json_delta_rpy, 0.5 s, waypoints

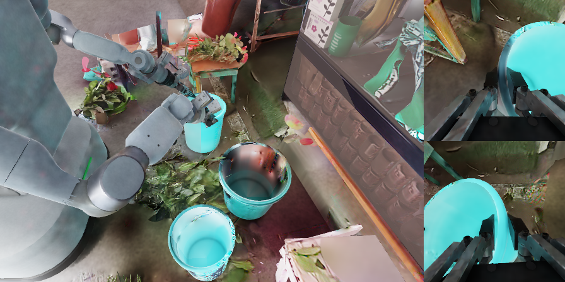R 506 276 204, 44 54 -71, 49 -81 -32, 19. L 410 436 199, 63 20 -75, 50 -84 20, 13. Camera 465 -470 948, 2 64 -77, 100 -3 0

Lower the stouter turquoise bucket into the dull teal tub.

{"right": {"position": {"x": 6.4, "y": -14.3, "z": 71.9}, "rotation": {"roll": 0.3, "pitch": 0.2, "yaw": -2.5}, "grip": 0.00}, "left": {"position": {"x": 15.6, "y": -12.6, "z": 71.5}, "rotation": {"roll": 0.0, "pitch": 0.1, "yaw": -2.4}, "grip": 0.00}}
